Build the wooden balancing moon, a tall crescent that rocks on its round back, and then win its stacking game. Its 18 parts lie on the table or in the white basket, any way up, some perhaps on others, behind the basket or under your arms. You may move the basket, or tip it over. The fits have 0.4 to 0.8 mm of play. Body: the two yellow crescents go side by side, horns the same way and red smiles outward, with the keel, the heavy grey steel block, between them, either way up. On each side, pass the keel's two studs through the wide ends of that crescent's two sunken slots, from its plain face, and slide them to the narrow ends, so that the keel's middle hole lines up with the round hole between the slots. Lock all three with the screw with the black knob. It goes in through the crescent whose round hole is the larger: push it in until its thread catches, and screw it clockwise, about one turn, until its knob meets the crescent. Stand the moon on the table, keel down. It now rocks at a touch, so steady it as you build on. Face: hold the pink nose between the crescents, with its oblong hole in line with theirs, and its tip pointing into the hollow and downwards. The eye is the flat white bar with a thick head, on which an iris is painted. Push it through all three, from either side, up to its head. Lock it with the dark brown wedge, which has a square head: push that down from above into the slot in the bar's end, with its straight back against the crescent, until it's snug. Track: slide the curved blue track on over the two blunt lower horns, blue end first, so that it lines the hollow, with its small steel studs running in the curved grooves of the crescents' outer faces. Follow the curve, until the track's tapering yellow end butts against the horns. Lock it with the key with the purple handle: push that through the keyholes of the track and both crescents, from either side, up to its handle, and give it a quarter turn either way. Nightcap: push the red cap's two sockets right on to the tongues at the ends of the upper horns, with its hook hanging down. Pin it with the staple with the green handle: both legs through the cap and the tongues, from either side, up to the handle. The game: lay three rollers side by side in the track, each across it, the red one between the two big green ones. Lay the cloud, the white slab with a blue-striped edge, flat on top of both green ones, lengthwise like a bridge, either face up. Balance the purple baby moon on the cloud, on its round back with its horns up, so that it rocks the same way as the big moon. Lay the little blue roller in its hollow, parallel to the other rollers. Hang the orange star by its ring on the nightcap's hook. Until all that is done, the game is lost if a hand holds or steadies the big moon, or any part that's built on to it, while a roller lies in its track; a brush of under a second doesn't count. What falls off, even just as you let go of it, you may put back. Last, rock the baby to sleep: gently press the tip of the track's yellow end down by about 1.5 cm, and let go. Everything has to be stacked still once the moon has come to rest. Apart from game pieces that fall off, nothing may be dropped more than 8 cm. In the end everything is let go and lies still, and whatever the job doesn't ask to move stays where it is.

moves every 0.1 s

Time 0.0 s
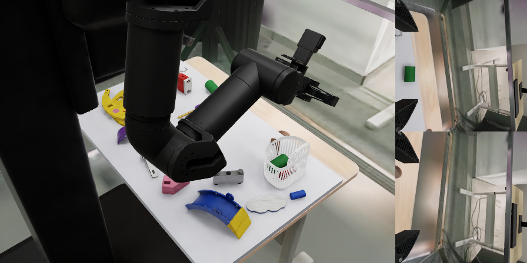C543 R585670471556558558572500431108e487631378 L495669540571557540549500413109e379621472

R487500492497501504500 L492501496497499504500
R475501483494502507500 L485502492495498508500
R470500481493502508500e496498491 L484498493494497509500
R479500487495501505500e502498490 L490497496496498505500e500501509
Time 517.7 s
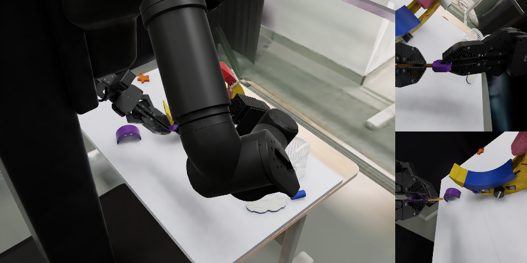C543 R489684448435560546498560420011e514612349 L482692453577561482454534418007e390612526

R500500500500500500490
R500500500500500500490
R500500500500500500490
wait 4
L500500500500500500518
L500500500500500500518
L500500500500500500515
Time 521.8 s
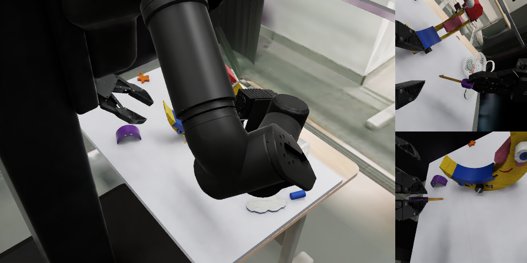C543 R503685441451576543522558422011e517606344 L468684463584554495478524405060e379602528

R533499484501495481490 L495514518492484497523
R534499484501495481490 L495514518492484497533
R533499484501495482490 L495514518492484497523
R533499484501496482490 L496514518492484497526
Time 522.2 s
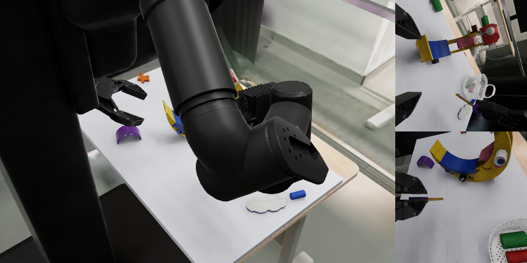C543 R515685436468585541541552425011e517600339 L467688469586550507500513401091e378605524

R533499483501496481490 L496514518493484497517
R529499484501496483490 L496513517493485497510
R524499487500496486490 L496511514494488497500
R520499489500497489490 L496509512496490498500e496506486
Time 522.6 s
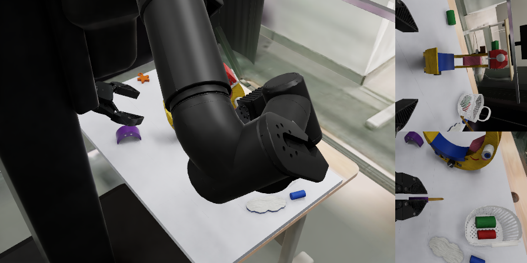C543 R529685430489590541558540428011e514594334 L466692476586546521523501403108e378610518

R511499494501498494490 L497506507498495499500e496503490
R509499495500499495490 L498504503
R511499495500498494490 L499502502
R511499495500498494490
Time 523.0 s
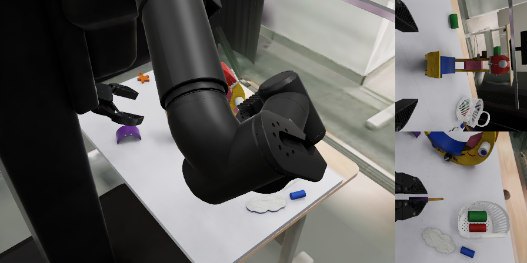C543 R532684428495591542562536430011e513592332 L466693477586546523526500403108e378611516

R508500495500499495490
R507500496500499496490
R507500497500499497490
R508499497501499496490
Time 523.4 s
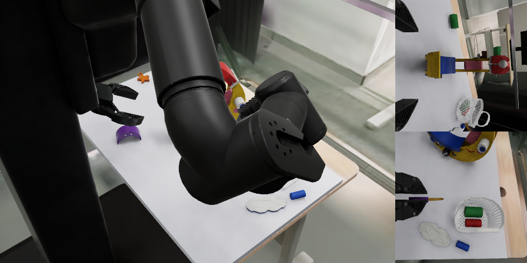C543 R536685426500591542566531431011e512591331 L466693477586546523526500403108e378611516

R508499497501499496490
R503500497
R502500499
hold
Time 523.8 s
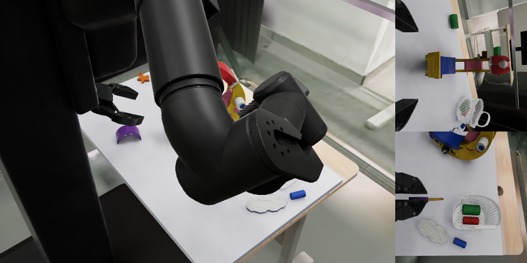C543 R537685425502591542567530432011e511590330 L466693477586546523526500403108e378611516

hold
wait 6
L503502501500500500485
L506503502499500500485
L508503504499500500477
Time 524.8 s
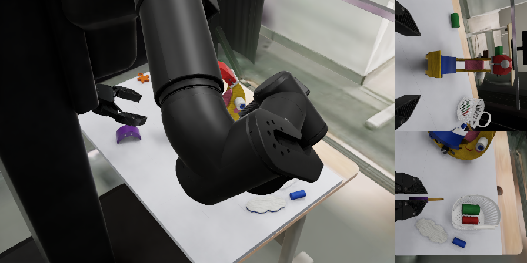C543 R537684426502591542567530432011e511590330 L466694477586547522526499403099e378611516

L509503505500500500484
L512505505501500500491
L515507505
L517507505
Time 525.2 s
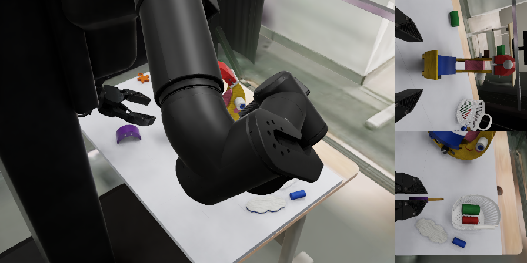C543 R537684426502591542567530432011e511590330 L471697479585547522526499403083e380613516

L518508506
L517508506
L514506505
L511505504
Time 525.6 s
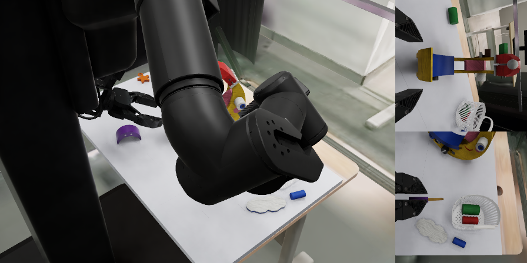C543 R537684426502591542567530432011e511590330 L477700480585547522526499403083e383616515

L507502503
L506502503
L507503502
L508503503
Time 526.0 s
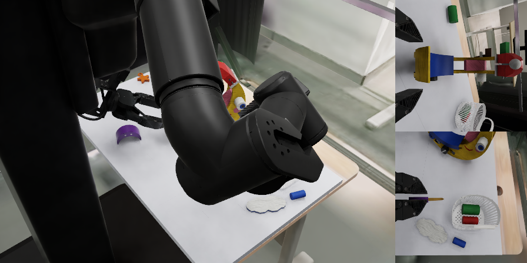C543 R537684426502591542567530432011e511590330 L479701481585547522526499403083e384617514

L508503503
L508503503
L506501503
L503500502
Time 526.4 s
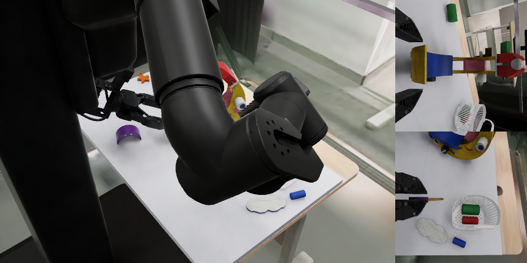C543 R537684426502591542567530432011e511590330 L481702482585547522526499403083e386618514

L502500501
hold
hold
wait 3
L500500501500500500460
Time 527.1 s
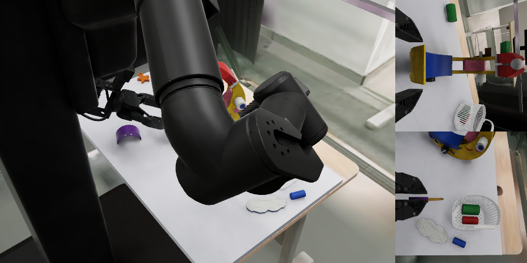C543 R537684426502591542567530432011e511590330 L482702482585547522526500403079e386618514

L500500500500500500460
L500500500500500500460
L500500500500500500460
L500500500500500500460
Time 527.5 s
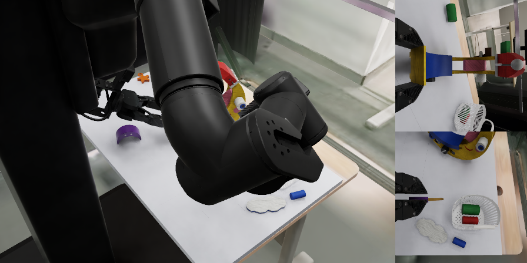C543 R537684426502591542567530432011e511590330 L482702482585547522526500403061e386618514

L500500500500500500460
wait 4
L498502500500500497490
L496504500501500495490
L495506499502501494490
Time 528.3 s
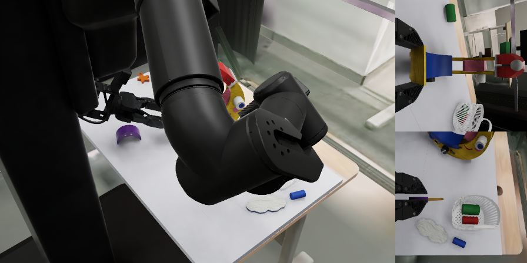C543 R537684426502591542567530432011e511590330 L481703482588542523525499403061e387619512

L495506499502501494490
L495505499502501495490
L496504499502500496490
L498502499
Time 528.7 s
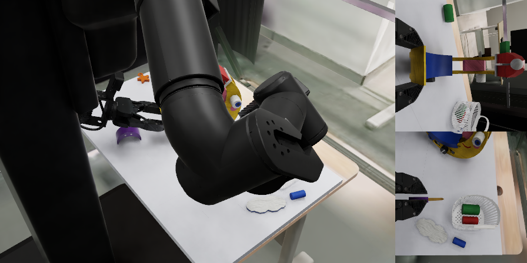C543 R537684426502591542567530432011e511590330 L479705482590536523524500403061e388622507

hold
hold
hold
hold
R493504504503495494490
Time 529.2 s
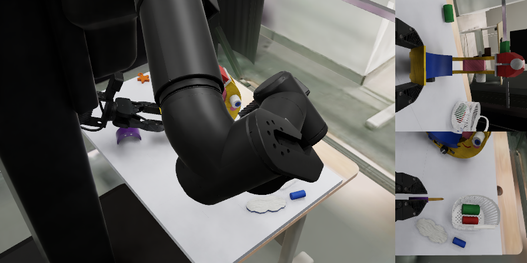C543 R538685426504590543569529433011e510590330 L479705482591536523525500403061e388622507

R486509508506491489490
R473512508507489490490
R473513508508489490490
R473514507508489490490
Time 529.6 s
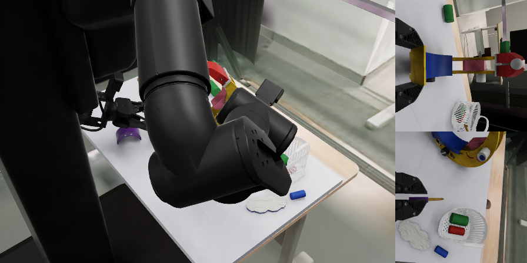C543 R533688431514582555583521448011e503589328 L479705482591536523525500403061e388622507

R473515506507489490490
R474515506506489490490
R475515506507489490490
R476514507507489490490
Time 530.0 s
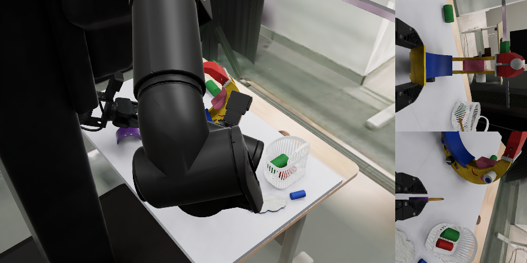C543 R525693434518573566593509465011e499590327 L479705482591536523525500403061e388622507

R477515507507489489490
R478514508507489489490
R479515507507489489490
R481514508508489489490
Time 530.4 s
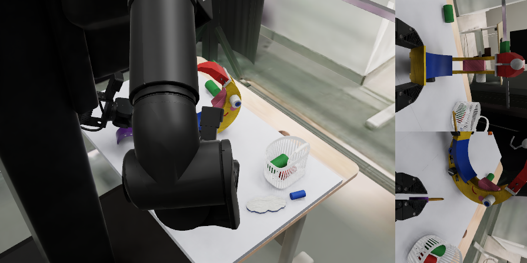C543 R517698438518561577598495481011e495596330 L479705482591536523525500403061e388622507

R481514508507489489490e487521512
R481514508507489488490e488522514
R482513509508490488490
R483514509508490488490
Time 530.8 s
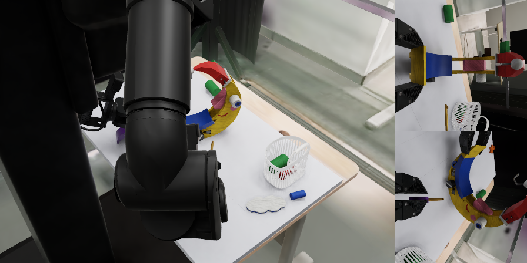C543 R510702441515549586597478496011e491605336 L479705482591536523525500403061e388622507

R483514509507489488490
R484514509507489488490
R485513510508489488490
R485513510508489488490
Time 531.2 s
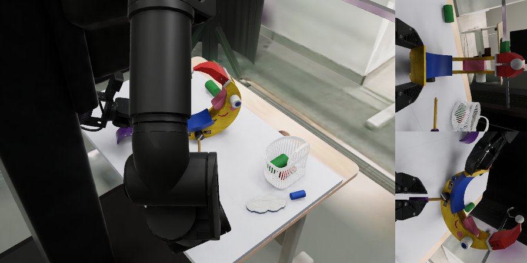C543 R502707445507536593591460508011e492614345 L479705482591536523525500403061e388622507

R485513510507489488490
R492508507504494493490
R494507507504495494490
R490507506505493492490
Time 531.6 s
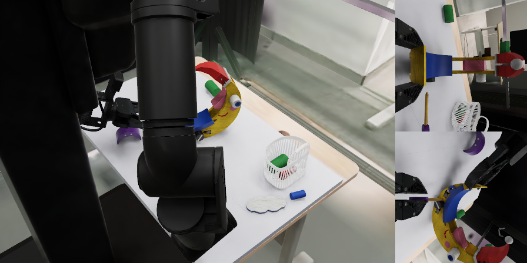C543 R498710447501528596584448514011e495621354 L479705482591536523525500403061e388622507

R491507507505493493490
R496504505503497496490
R496504504502497497490
R493504503502496496490
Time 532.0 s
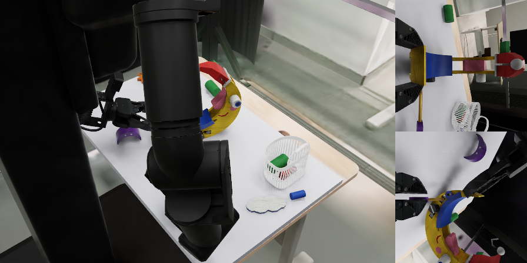C543 R495712449497524597580442517011e497624361 L479705482591536523525500403061e388622507

R494504504502496496490
R494504504503497496490
R494504504503496496490
R494504504502496496490
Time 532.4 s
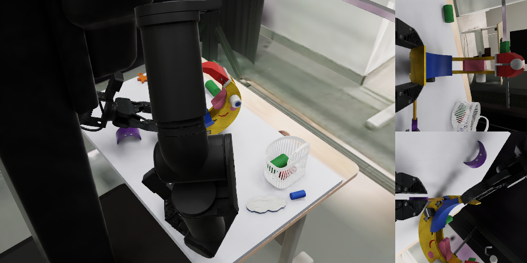C543 R493714450493520598574436519011e499627366 L479705482591536523525500403061e388622507

R498502502501498497490
hold
hold
hold
R501500503
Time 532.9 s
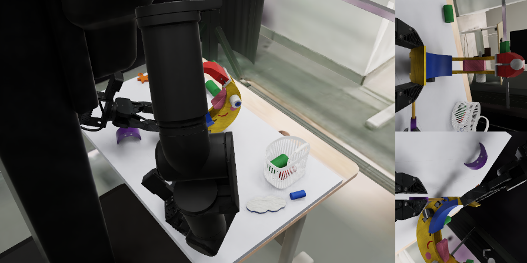C543 R492714451492520598573435519011e500627368 L479705482591536523525500403061e388622507

R502501505501499500490
R503501507502499499490
R503501508
R501500505
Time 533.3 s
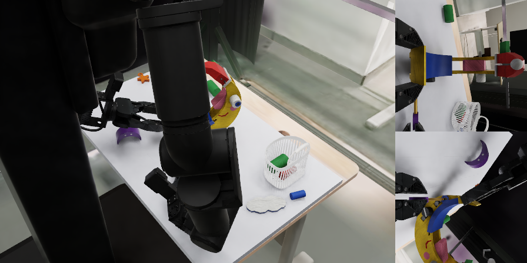C543 R493715453492519598572433519011e501628371 L479705482591536523525500403061e388622507

hold
hold
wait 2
R499500503
R498500506
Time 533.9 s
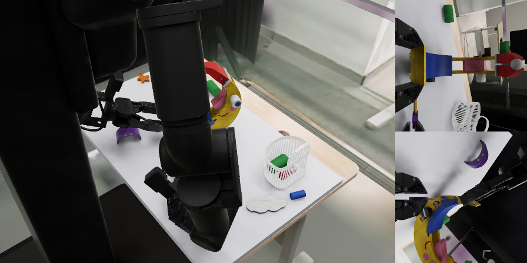C543 R493715454491519598572434519011e501628372 L479705482591536523525500403061e388622507

R499500506
R499500506
R499500507
R499500507
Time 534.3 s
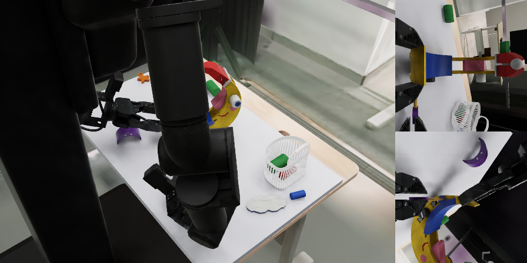C543 R492715456491519598572434519011e500629372 L479705482591536523525500403061e388622507

R500500504
hold
hold
hold
R499500506
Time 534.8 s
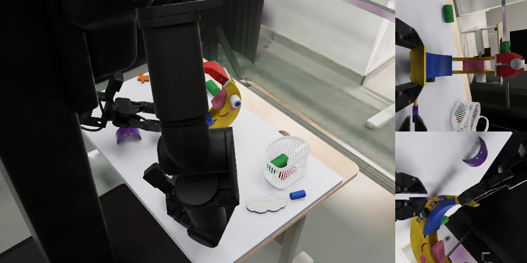C543 R492715457491519598572434519011e500629373 L479705482591536523525500403061e388622507

R498500512
R497500514
R497500514
R497500513
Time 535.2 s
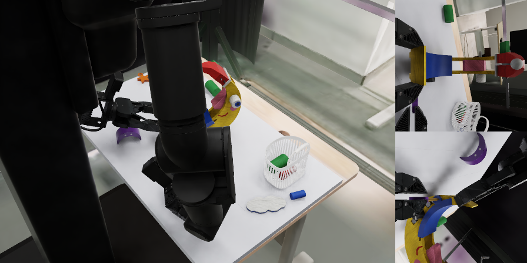C543 R491715462491519598572434519011e499629374 L479705482591536523525500403061e388622507

R498500511
R498500509
R499500505
R499500505
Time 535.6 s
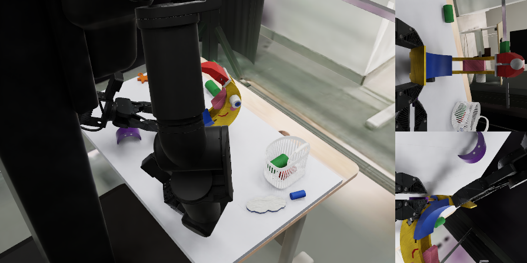C543 R490715465491519598572434519011e498630376 L479705482591536523525500403061e388622507

R499500506
R499500508
R499500507
R500500504
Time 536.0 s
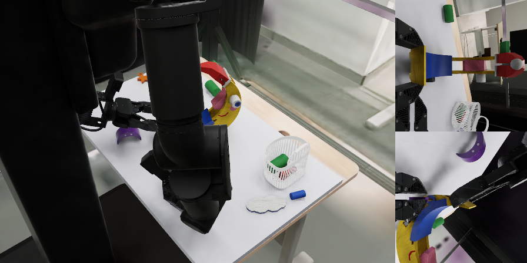C543 R489715468491519598572434519011e498630377 L479705482591536523525500403061e388622507

hold
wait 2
R500500504
R499500507499500499490
R499500507
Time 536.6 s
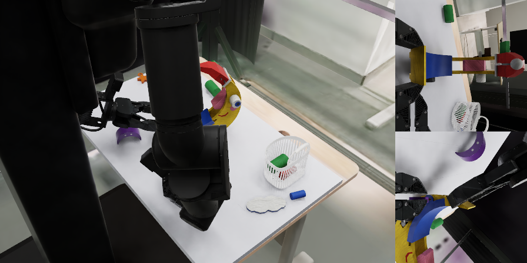C543 R489714470491519598572433520011e497630377 L479705482590536523525500403061e388622507

R499500505
R499500506499501500490
R498500508
R499500505
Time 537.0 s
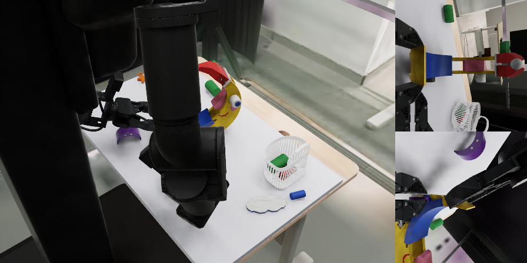C543 R488715472492520598572433520011e496630376 L479705482590536523525500403061e388622507

hold
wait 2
R500500501498501508490
R501500501496501516490
R501500501495500518490
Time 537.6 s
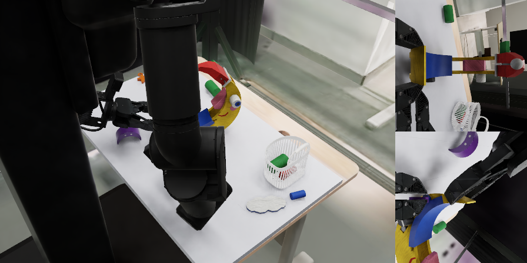C543 R489714472490522597580443521011e496630377 L479705482590536523525500403061e388622507

R501500501495500518490
R501500501495500518490
R501500501495500518490
R501500501495500518490
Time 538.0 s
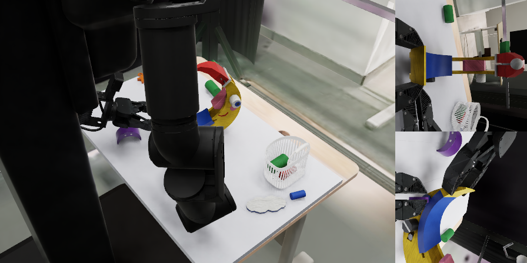C543 R489714472482526595593472526011e495631378 L479705482590536523525500403061e388622507

R501500501495501519490
R501500501496501519490
R501500501496501518490e500499496
R500500501495500518490e502498491
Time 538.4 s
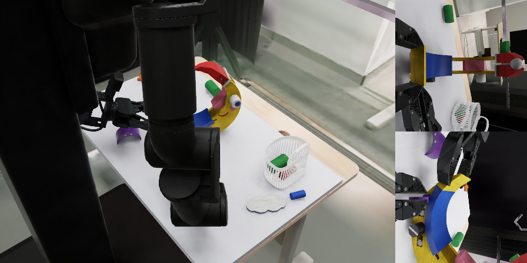C543 R489714472475527593597501526011e494631377 L479705482590536523525500403061e388622507

R500500501495499518490
R500500501495500518490
R500500501495500518490
R500500501495500518490
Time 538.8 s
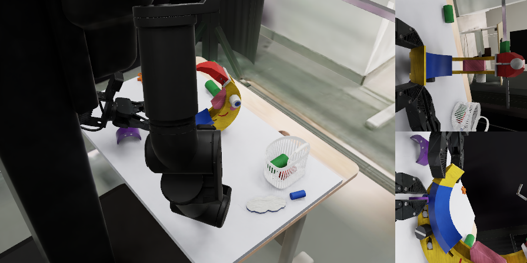C543 R490714472467525591592529525011e495630373 L479705482590536523525500403061e388622507

R500500501495500518490
R500500501495500518490
R500500501495500518490
R500500501495500519490
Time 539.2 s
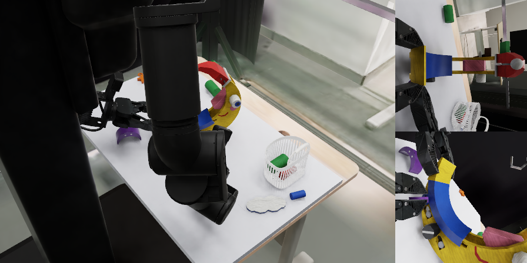C543 R490714472461522589581555521011e496629372 L479705482590536523525500403061e388622507

R500500501495500519490
R500500501496500518490
R500500501496500518490
R500500501497499510490
